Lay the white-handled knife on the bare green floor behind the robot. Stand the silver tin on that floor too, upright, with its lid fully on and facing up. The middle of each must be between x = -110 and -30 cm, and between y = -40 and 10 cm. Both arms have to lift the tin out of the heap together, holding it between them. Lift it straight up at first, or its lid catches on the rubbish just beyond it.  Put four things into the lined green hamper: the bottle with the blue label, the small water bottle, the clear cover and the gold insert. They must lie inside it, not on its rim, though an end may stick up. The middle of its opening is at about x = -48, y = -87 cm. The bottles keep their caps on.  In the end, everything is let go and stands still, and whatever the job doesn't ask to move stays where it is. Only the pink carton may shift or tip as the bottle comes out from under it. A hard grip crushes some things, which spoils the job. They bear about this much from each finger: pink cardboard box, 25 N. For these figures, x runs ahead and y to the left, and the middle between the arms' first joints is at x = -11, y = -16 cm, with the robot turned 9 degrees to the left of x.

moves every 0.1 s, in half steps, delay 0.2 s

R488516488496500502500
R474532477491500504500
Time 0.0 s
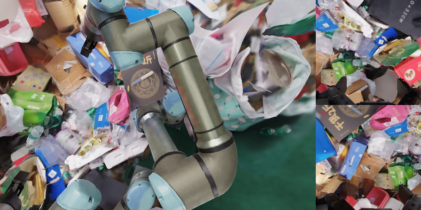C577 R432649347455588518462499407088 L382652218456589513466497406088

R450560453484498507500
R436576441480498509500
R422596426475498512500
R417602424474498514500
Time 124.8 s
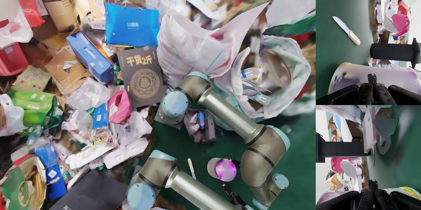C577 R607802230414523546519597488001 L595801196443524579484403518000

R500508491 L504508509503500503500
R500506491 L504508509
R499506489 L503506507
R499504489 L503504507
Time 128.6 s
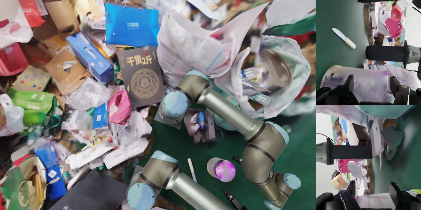C577 R617792232413520545517598489067 L599792182443521579486402516070

R509488500 L505488491
R503496501
R502496499
R502496499
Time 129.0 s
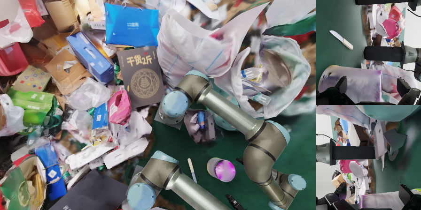C577 R619789232413520545517598489088 L600789179442521579487402516087

hold
hold
hold
hold
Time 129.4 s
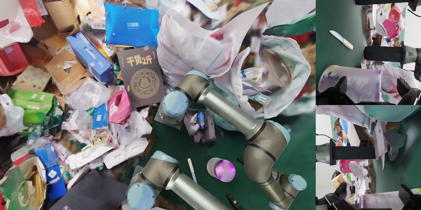C577 R620789232413521545518598489088 L600788179442521579486402516087

hold
hold
hold
hold
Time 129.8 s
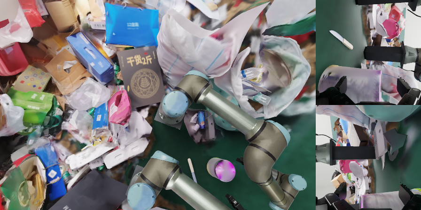C577 R620788232413521545518598489088 L600788179443521579486402516087

hold
hold
hold
hold
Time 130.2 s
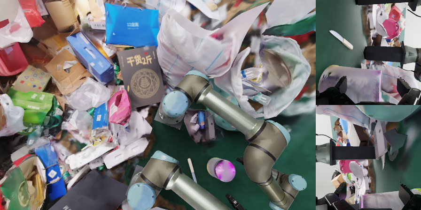C577 R620788232413521545518598489088 L600788179443521579486402516087

hold
hold
hold
hold
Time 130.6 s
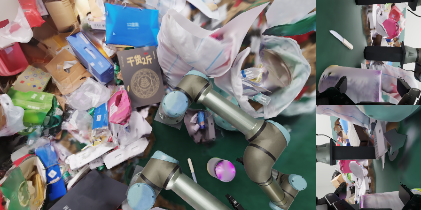C577 R620788232413521545518598489088 L600788179443521579486402516087

done
